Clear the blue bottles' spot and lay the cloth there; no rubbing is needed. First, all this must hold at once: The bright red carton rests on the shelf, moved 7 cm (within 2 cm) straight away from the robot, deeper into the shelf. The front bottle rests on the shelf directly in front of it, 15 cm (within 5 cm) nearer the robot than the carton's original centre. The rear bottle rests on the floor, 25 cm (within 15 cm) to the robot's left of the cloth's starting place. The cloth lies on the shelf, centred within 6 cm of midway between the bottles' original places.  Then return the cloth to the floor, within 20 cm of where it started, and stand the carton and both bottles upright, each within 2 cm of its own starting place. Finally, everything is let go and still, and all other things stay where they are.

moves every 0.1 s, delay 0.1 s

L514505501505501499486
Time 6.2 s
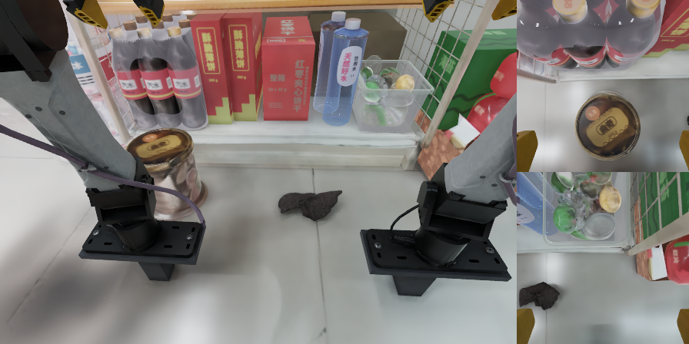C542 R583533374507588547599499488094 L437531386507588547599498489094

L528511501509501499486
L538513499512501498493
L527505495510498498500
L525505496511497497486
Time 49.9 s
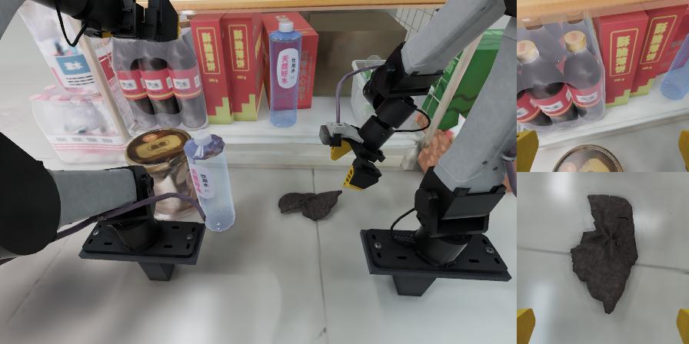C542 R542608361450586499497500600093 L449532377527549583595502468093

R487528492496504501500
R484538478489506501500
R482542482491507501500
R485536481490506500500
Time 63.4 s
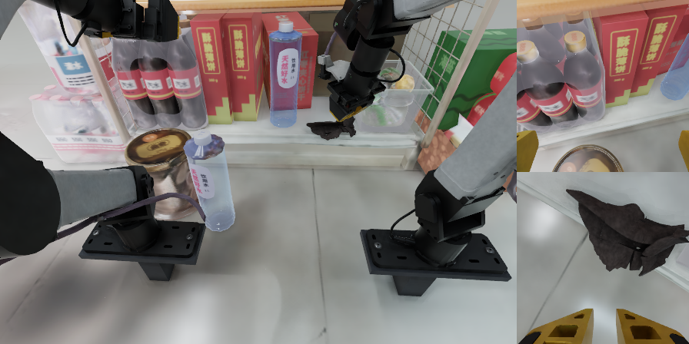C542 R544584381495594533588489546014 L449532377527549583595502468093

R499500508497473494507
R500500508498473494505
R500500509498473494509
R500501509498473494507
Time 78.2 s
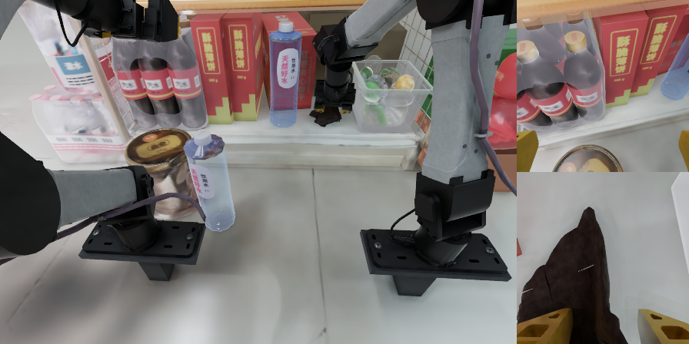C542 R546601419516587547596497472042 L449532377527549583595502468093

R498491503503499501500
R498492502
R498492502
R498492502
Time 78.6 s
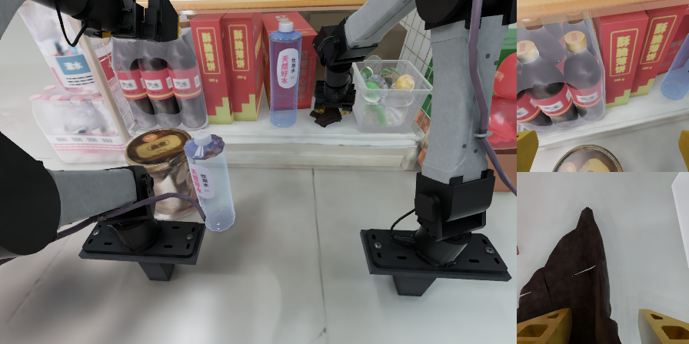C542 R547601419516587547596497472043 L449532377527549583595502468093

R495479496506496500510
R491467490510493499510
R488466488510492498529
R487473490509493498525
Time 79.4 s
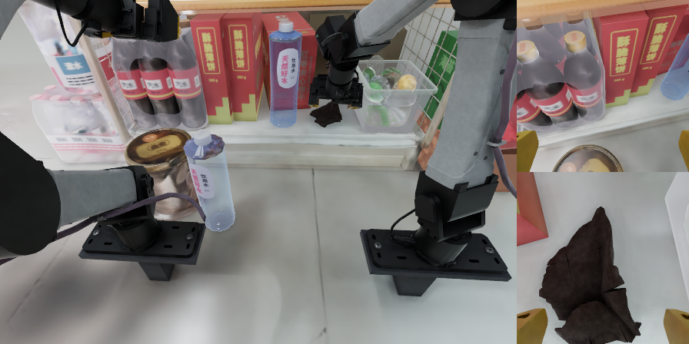C542 R545593413513581557598500478076 L449532377527549583595502468093

R490489495504495498500
R490489495504496499500
R491491495504496499500
R492492497503497499500
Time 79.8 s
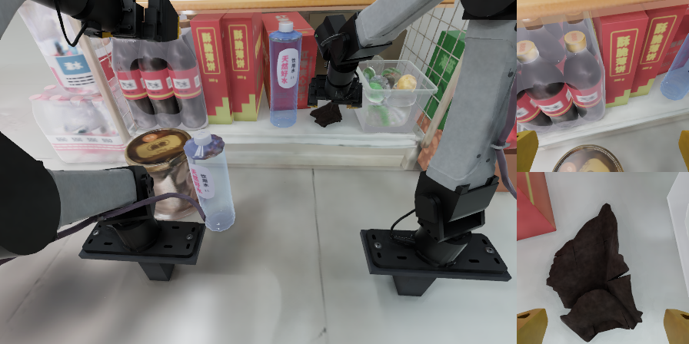C542 R543592411512579560598499481076 L449532377527549583595502468093

R493493499502498499500
R494494500
R494494501
R494494501
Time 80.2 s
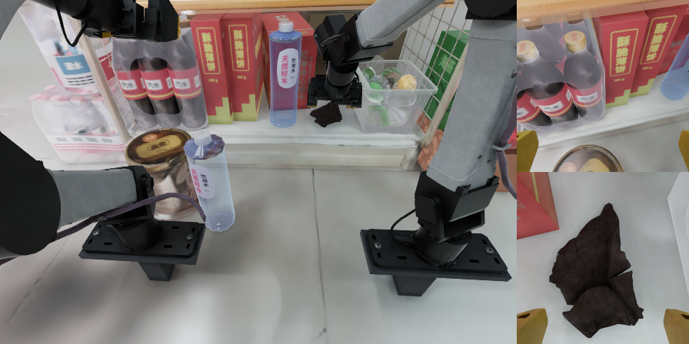C542 R543591410512579560598499481076 L449532377527549583595502468093

R494494501
R495494501
R497494501
R498495502
R499497501
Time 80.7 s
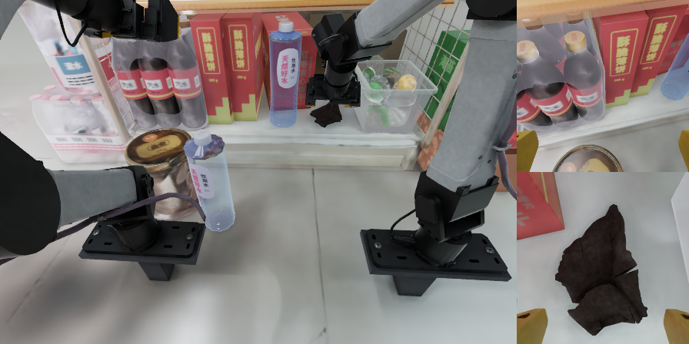C542 R542590410512578561598499483076 L449532377527549583595502468093

R499498501
R499498501
R499498501
R499498502
R500498502
R500498502
R499498502
R499498502
R500498501
hold
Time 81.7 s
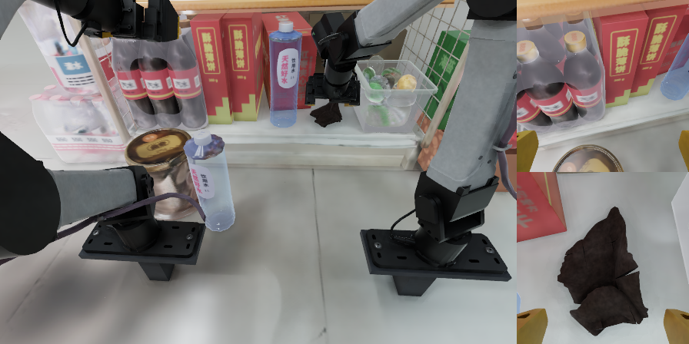C542 R541590411512578562599499483076 L449532377527549583595502468093

hold
hold
R499513500499499500516
R498524499498498501516
R498532498496497501508
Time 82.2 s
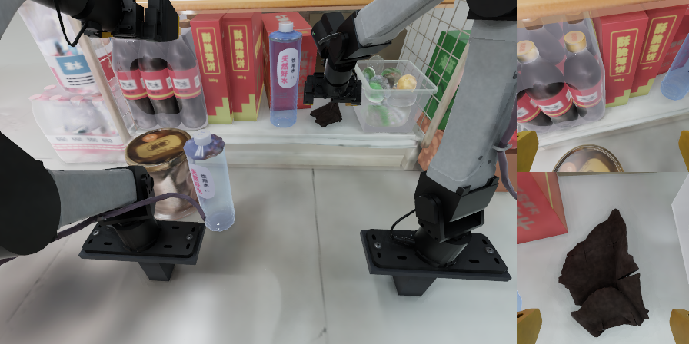C542 R541589412511577563599500483088 L449532377527549583595502468093

R501537491493498499500
R503543491491498499500
R503540495492498499500
R503539496492498500500
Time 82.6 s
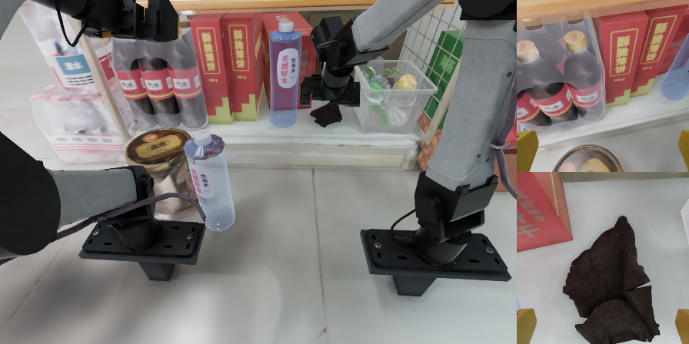C542 R540592414510575565599501484092 L449532377527549583595502468093

R503535494492498500500
R504531495493499500500
R505530497494500500500
R506530498494500500500
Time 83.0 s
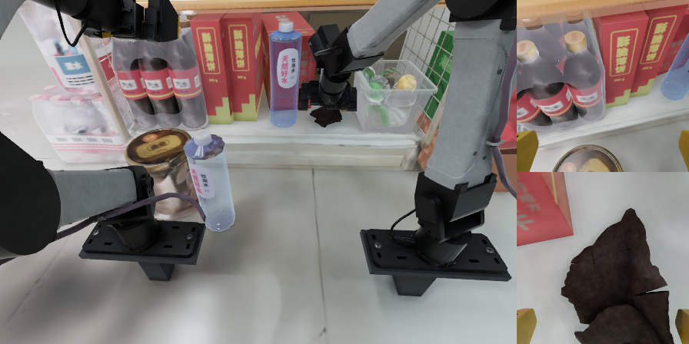C542 R539596414509577564599500486092 L449532377527549583595502468093

R506530499494500500500
R506528499495500500500
R504525499495500501500
R504522498495500501500
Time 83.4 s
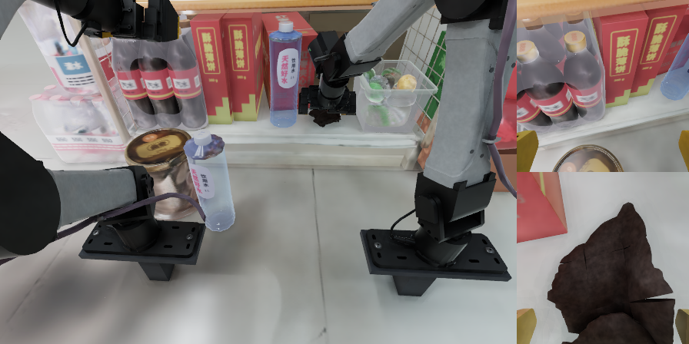C542 R540599415510577563599499486092 L449532377527549583595502468093

R504520497495500501500
R504518497496500501460
R504518497496500501460
R504518497496500501460
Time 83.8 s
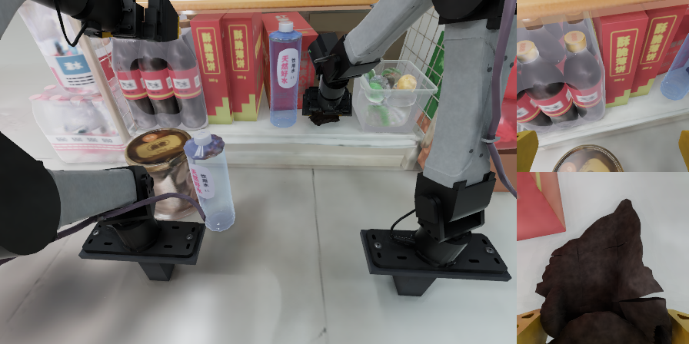C542 R540600416510577563599499486063 L449532377527549583595502468093

R503519494494499500460
R502520492494499500460
R500522489493498500471
R501521488493499500473
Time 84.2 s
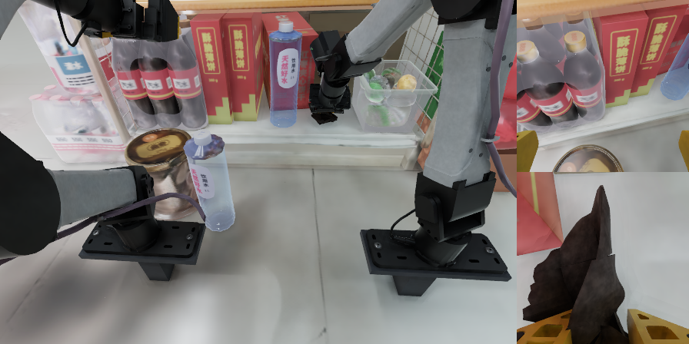C542 R541599418510576565599500485028 L449532377527549583595502468093

R502520488493499500473
R502520489493499500474
R502519489494499500490
R502519489494500500490
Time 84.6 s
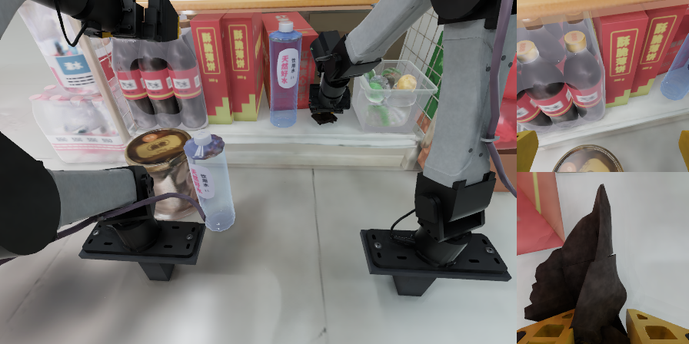C542 R541599418509576565599500485027 L449532377527549583595502468093

R502520488493500499490
R502520488493500499490
R502519489494500500490
R502518490494500500490
R502519489494500499490
R502519489494500499490
R502519489494500500490
R502519489494500499490
R502519489494500499490
R502520488493500499490
R502520488493500499490
R502519489494500500490
R502518490494500500490
R502519489494500499490
R500500500500500500490
hold
hold
R500502499
R500502499
R500502499
R500502498
R501502499
R500502499
R500502499
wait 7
R501491495498499499490
R501480490497498499490
R500472483499496499490
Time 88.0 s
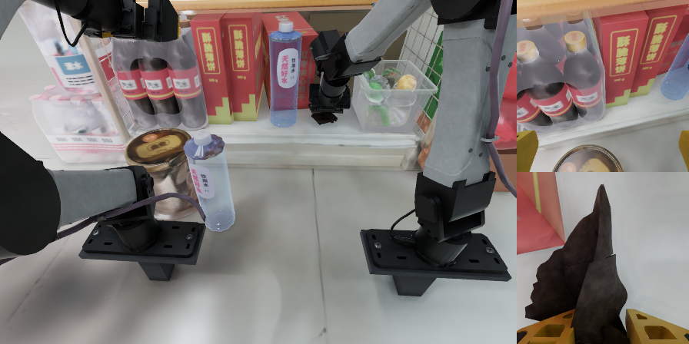C542 R541599417510577563599499486026 L449532377527549583595502468093

R498465478502495501490
R496466486505495501490
R496467498508497502490
R496469505509498502490
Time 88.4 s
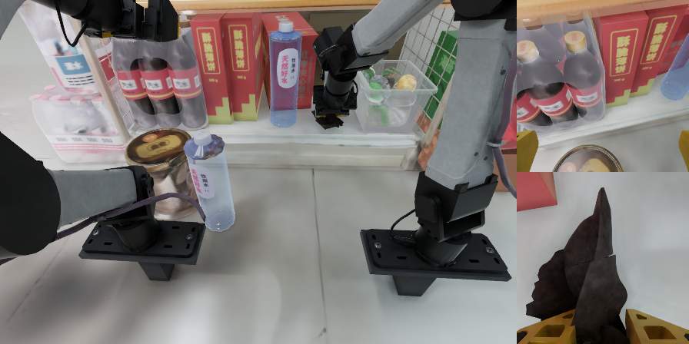C542 R542598409509582556599497489026 L449532377527549583595502468093

R497472505509498501490
R497472505509499501490
R498472506509499501490
R497474506508499501490
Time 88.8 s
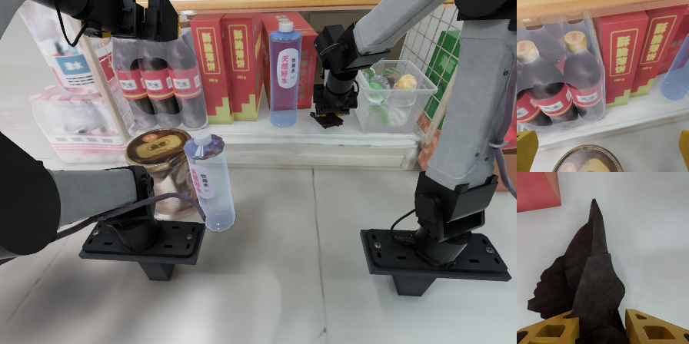C542 R542596409508582557599498490026 L449532377527549583595502468093

R498481505506500501490
R499490503503500500490
R499496502
R499497501
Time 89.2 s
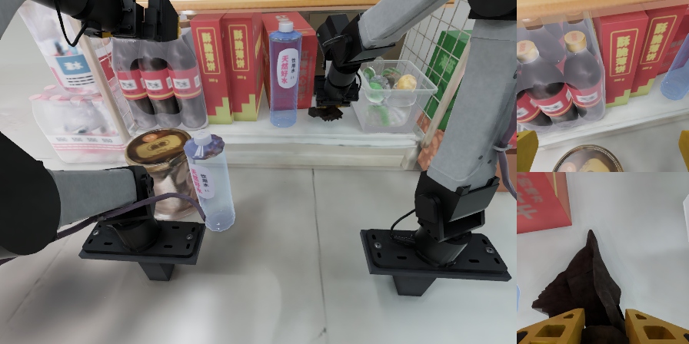C542 R541591410506579561600500490025 L449532377527549583595502468093

R500497501
R501497501
R501498502
R501498501
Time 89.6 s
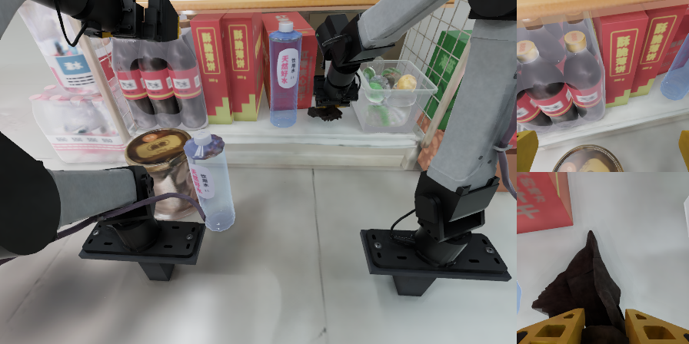C542 R541591410507579561600499490025 L449532377527549583595502468093

hold
R500498501
hold
hold
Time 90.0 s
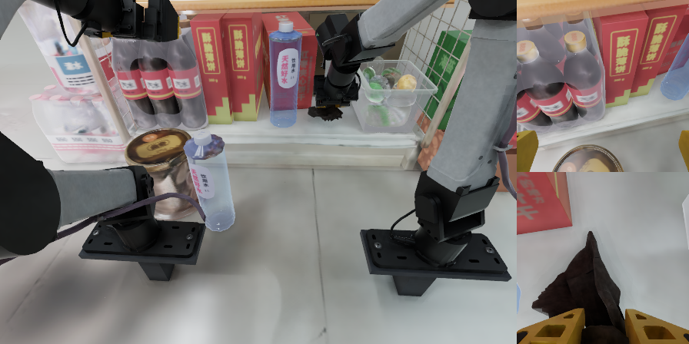C542 R541591410507578562600499490025 L449532377527549583595502468093

hold
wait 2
R497499486500498500490
R495499471500496500490
R494503462499494500490
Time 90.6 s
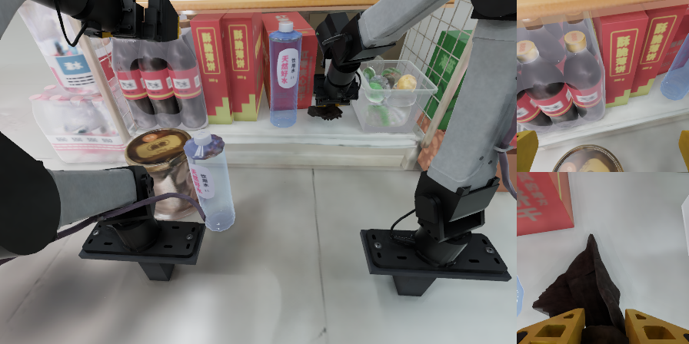C542 R541589409506578563600499491025 L449532377527549583595502468093

R495508458498494500490
R495511456497494499490
R494511457496494499490
R495511457496494499490
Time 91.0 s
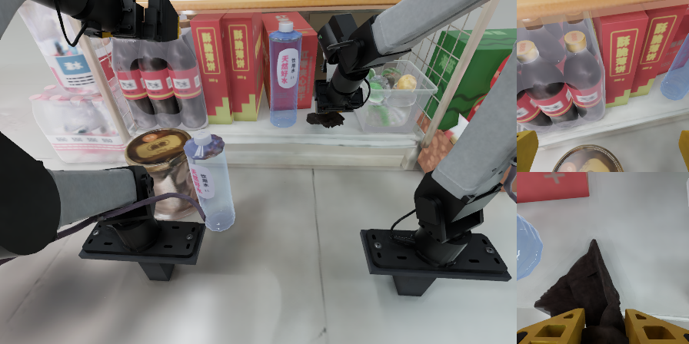C542 R538588396501577564600500498025 L449532377527549583595502468093

R496513455496494499490
R497514456496495499490
R496519458496494499490
R496525458495493499490
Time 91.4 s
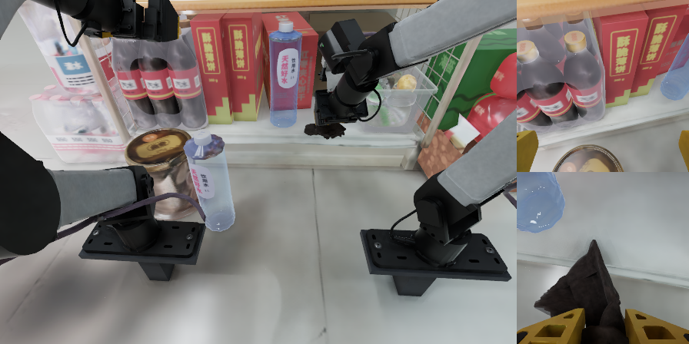C542 R535587383495577564600500507025 L449532377527549583595502468093

R498528461494494499490
R497536468495493499490
R496543474495492499490
R496547477494491498490
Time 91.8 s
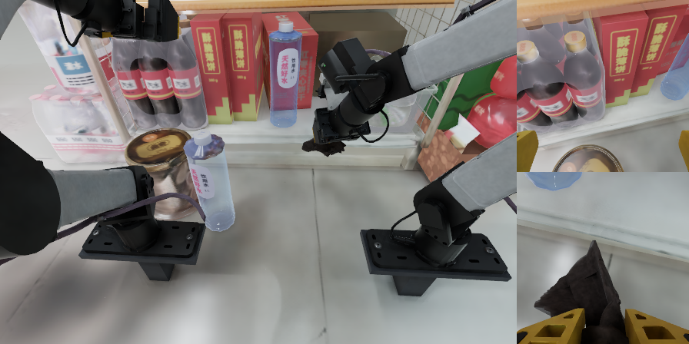C542 R533593374490577564599500516025 L449532377527549583595502468093

R497552478492490497490
R496557478491488496490
R497555478490488496490
R497556474490487496490
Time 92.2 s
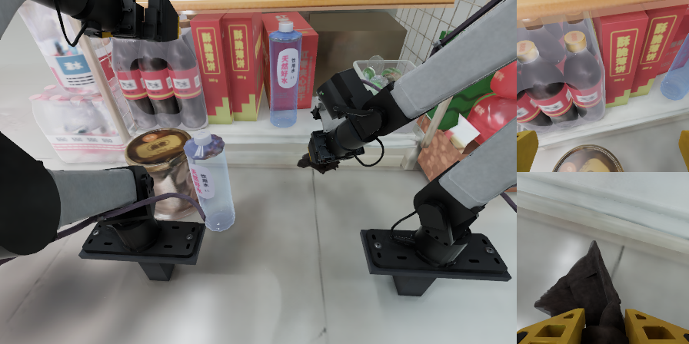C542 R531604371485576563597501523025 L449532377527549583595502468093

R496553472491488496490
R498545472491490496490
R500541471491492496490
R500535475493493497490
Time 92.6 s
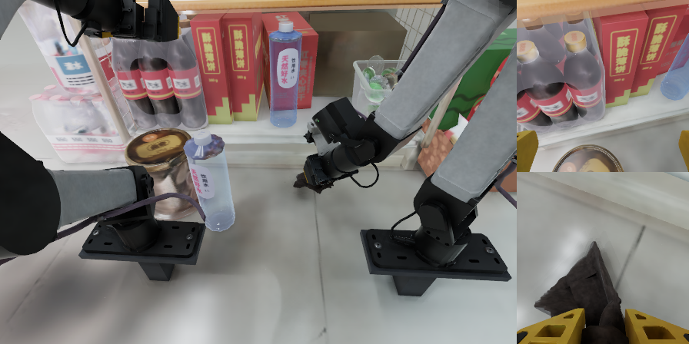C542 R529616367480577560595500532025 L449532377527549583595502468093

R501535474493494497490
R505529476492495496490
R506526477492496496490
R505523479493496497490
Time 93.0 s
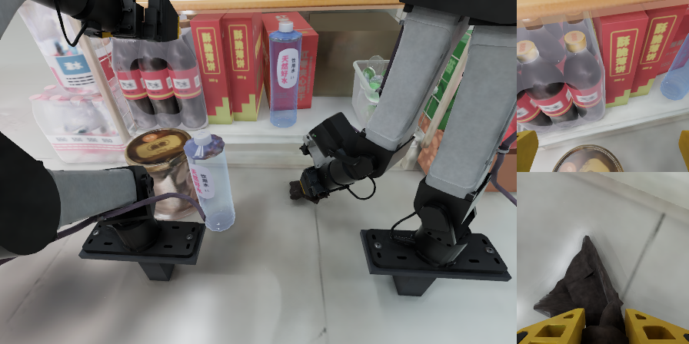C542 R527621364477578559593500537025 L449532377527549583595502468093

R506525478493496497490
R507524477493497497490
R508525477492497496490
R509525476492497496490
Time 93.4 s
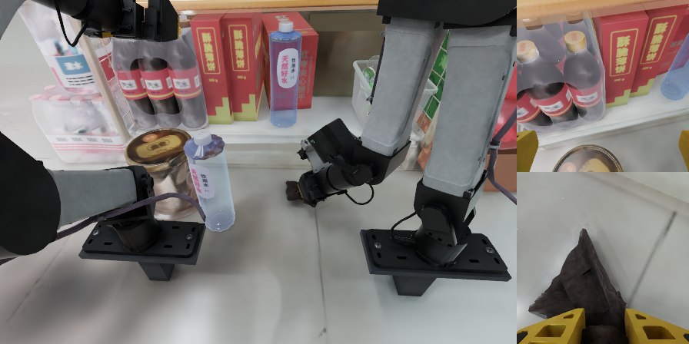C542 R525624363475577559592500539025 L449532377527549583595502468093

R510524477492498496490
R511523477492498495490
R512521478491498495490
R512520478491499496490
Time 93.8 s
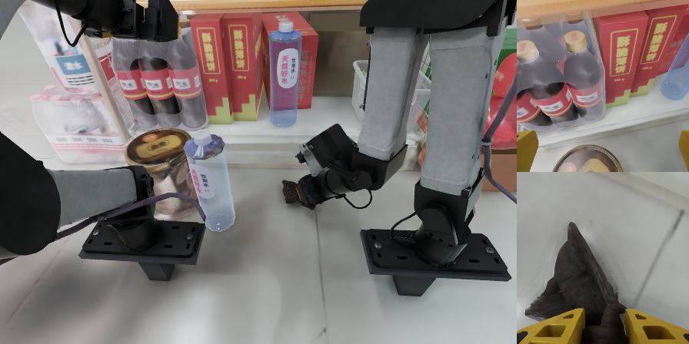C542 R524625363474576560592499540025 L449532377527549583595502468093

R512520478490499496490
R512520478490499496490
R512520478490498496490
R512518479491499496490
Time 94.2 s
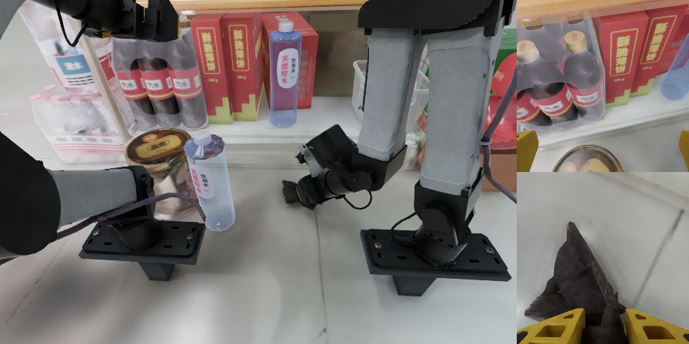C542 R524625363474576560592499540025 L449532377527549583595502468093

R510515482492498496490
R509515483492498496490
R509515483492498496490
R509515483492498496490
R510515482492498496490
R510515482492498496490
R509515483492498496490
R509515483492498496490
R509515483492498496490
R510515482492498496490
R500500500500500500490
hold
R502502498
R502503496
R502503496498499499540
R502503496498499499540
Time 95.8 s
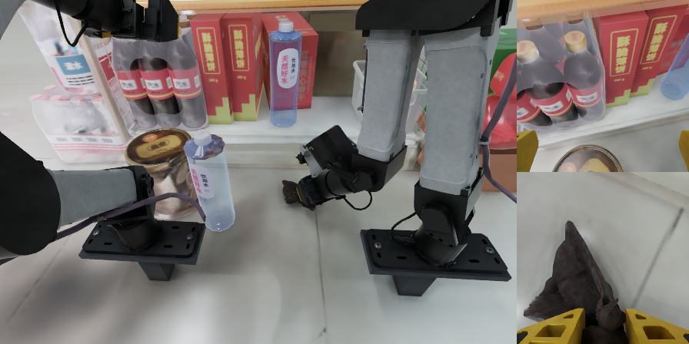C542 R524625363475576560592500539030 L449532377527549583595502468093

R501503496498499499535
R499499500500500501508
hold
hold
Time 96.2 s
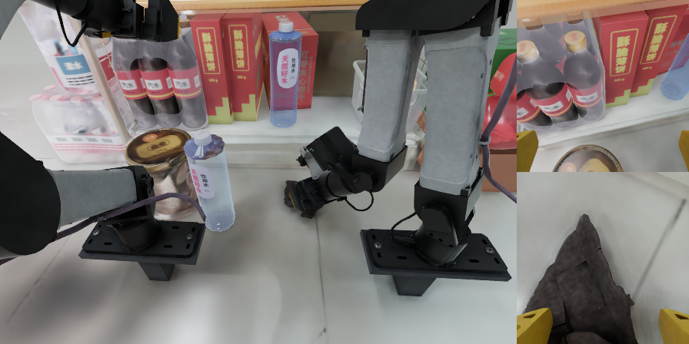C542 R525626361475577558592499540070 L449532377527549583595502468093

hold
hold
hold
hold
